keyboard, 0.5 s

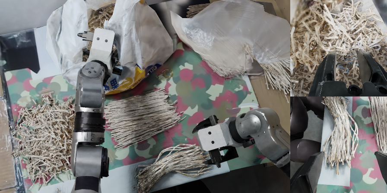R 131 883 120, -56 81 -17, -29 0 96, 69. L -86 898 365, 22 68 70, 96 -1 -29, 26. Camera 989, 0 97 26, 100 0 0

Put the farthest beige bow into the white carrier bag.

R> x1 L> a2 r4 s3 z13
